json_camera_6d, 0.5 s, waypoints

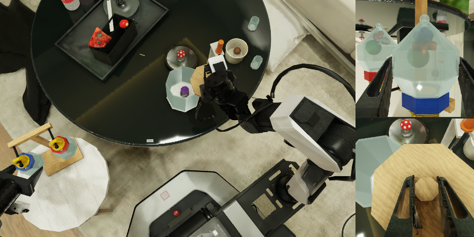R 100 -121 878, -25 -54 81, 95 -30 9, 22. L -436 137 851, 23 -59 78, -96 -26 9, 66. Camera 992, 0 -29 -96
{"right": {"position": [0.100, -0.121, 0.878], "rotation": [-0.196, -0.788, -0.584, 0.948, -0.305, 0.094], "gripper": 0.022}, "left": {"position": [-0.436, 0.137, 0.851], "rotation": [-0.148, 0.766, 0.626, -0.962, -0.257, 0.087], "gripper": 0.066}}

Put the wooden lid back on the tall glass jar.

{"right": {"position": [0.072, -0.143, 0.888], "rotation": [-0.262, -0.757, -0.598, 0.903, -0.411, 0.124], "gripper": 0.007}, "left": {"position": [-0.436, 0.137, 0.851], "rotation": [-0.149, 0.765, 0.626, -0.962, -0.258, 0.086], "gripper": 0.052}}
